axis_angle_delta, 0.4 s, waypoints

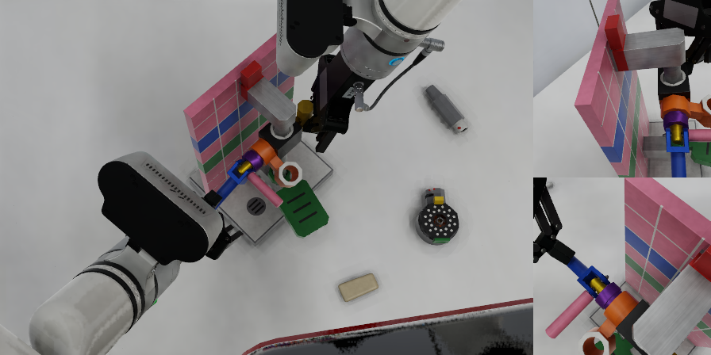R 407 -47 189, 4 30 -95, 98 -17 -1, 17. L 325 80 186, 57 -40 -72, -71 -68 -18, 0. Camera 100 55 831, 35 -6 -93, -16 -99 0

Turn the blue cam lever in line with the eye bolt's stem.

right position: 0.0 0.0 0.0; gripper: 0.0
left position: 0.4 -0.5 -1.4; rotation: -0.04 0.63 0.78 0.7
